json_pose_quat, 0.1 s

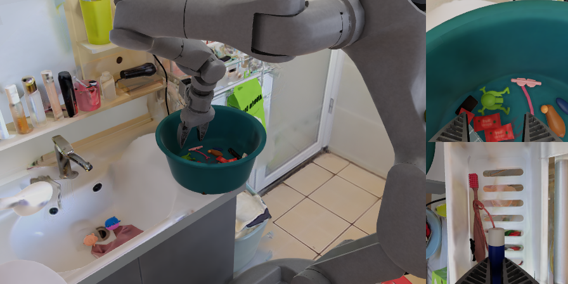R 657 -153 396, 57 13 -81, 81 8 59, 11. L 513 98 101, 34 -4 -94, -10 -99 1, 63. Base. Camera -432 742 876, 65 -51 -57, -62 -79 0
{"right": {"position": [0.657, -0.153, 0.396], "rotation": [0.181, 0.628, 0.714, 0.251], "gripper": 0.011}, "left": {"position": [0.513, 0.098, 0.101], "rotation": [0.012, 0.984, -0.050, 0.173], "gripper": 0.063}, "base": [0.000, 0.000, 0.000]}

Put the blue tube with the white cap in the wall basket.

{"right": {"position": [0.663, -0.152, 0.379], "rotation": [0.178, 0.629, 0.714, 0.248], "gripper": 0.005}, "left": {"position": [0.515, 0.099, 0.081], "rotation": [0.010, 0.984, -0.051, 0.170], "gripper": 0.064}}
